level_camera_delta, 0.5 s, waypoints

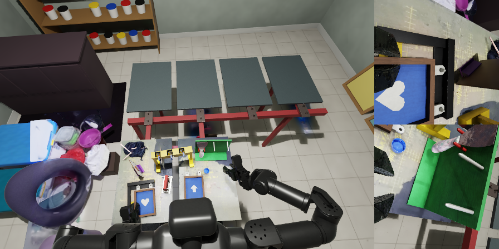R 244 1190 335, -19 82 54, 94 0 34, 31. L -374 1328 119, -10 72 69, 99 -1 15, 12. Camera 1351, -2 88 48, 100 2 0

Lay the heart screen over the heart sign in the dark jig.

R500500500500500500501 L500503500501500500532
